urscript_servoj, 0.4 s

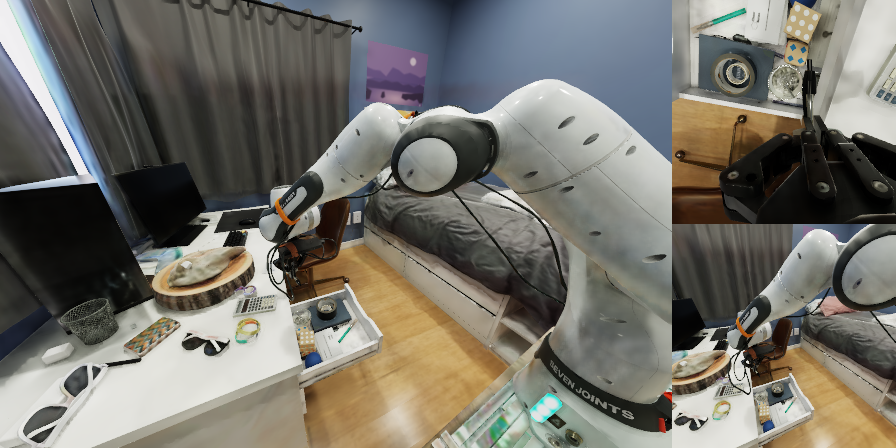R joints 43 49 -16 -84 15 133 16, 626 368 54, 3 0 -100, -13 99 0, 7. Camera 1 476 523, 83 -40 -39, -44 -90 -1
servoj([0.7586, 0.8570, -0.2851, -1.4599, 0.2580, 2.3202, 0.2798])
rq_move(234)

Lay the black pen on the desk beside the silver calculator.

servoj([0.6867, 1.0444, -0.2033, -1.1249, 0.2874, 2.2073, 0.2400])
rq_move(255)
